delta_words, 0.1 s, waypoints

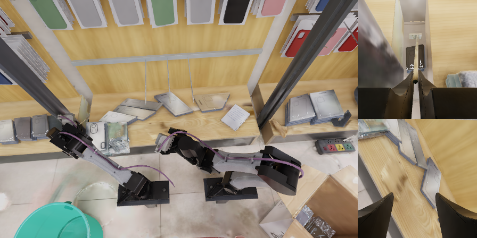R -66 860 389, -70 29 65, 41 -58 70, 59. L -587 1079 553, -5 34 94, 100 2 5, 6. Camera 1282, -2 88 48, 100 2 0

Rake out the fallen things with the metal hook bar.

R down 1 tipaway 0 open 1 L left 5 down 15 near 9 cw 1 tipleft 2 close 6
